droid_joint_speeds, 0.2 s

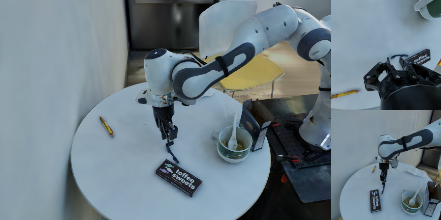R joints 1 35 -1 -82 14 112 -25, 694 57 50, -9 20 -98, -31 93 21, 41. Camera 847 787 922, -14 -71 -69, -98 18 1

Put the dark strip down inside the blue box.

[0.00, 0.03, 0.01, -0.03, 0.00, 0.07, 0.00, 0.54]
